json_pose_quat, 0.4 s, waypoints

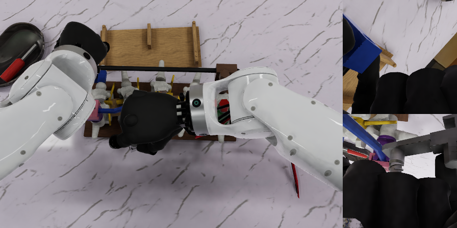R 308 82 119, -40 36 -84, -41 -89 -19, 12, tips -9 -133 203, -3 -147 195, -24 -125 103, -9 -127 94, 10 -120 89. L 486 191 97, -1 16 -99, 100 -4 -2, 18, tips 0 146 193, 3 163 186, -15 136 94, 0 135 82, 16 126 79. Camera 151 -2 700, 35 2 -93, 0 -100 -2
{"right": {"position": [0.308, 0.082, 0.119], "rotation": [0.147, -0.943, 0.179, 0.239], "gripper": 0.012, "thumb": [-0.009, -0.133, 0.203], "index": [-0.003, -0.147, 0.195], "middle": [-0.024, -0.125, 0.103], "ring": [-0.009, -0.127, 0.094], "little": [0.010, -0.120, 0.089]}, "left": {"position": [0.486, 0.191, 0.097], "rotation": [0.062, -0.719, -0.690, -0.052], "gripper": 0.018, "thumb": [0.000, 0.146, 0.193], "index": [0.003, 0.163, 0.186], "middle": [-0.015, 0.136, 0.094], "ring": [0.000, 0.135, 0.082], "little": [0.016, 0.126, 0.079]}}

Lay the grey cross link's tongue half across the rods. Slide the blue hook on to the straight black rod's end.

{"right": {"position": [0.308, 0.082, 0.120], "gripper": 0.000, "thumb": [-0.010, -0.133, 0.203]}, "left": {"position": [0.485, 0.179, 0.097], "rotation": [0.062, -0.720, -0.690, -0.052], "gripper": 0.000}}
